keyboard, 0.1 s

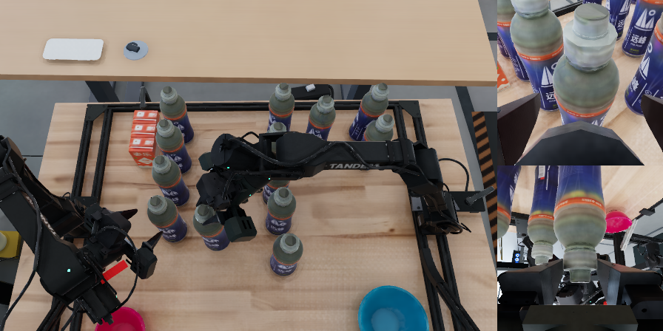R -100 762 250, -69 67 -27, 36 -1 -93, 39. L -237 829 246, 54 53 65, 77 -1 -63, 76. Camera 1018, -1 91 42, 100 1 0

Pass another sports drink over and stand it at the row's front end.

R> d3 r3 s16 q4 j1 x39
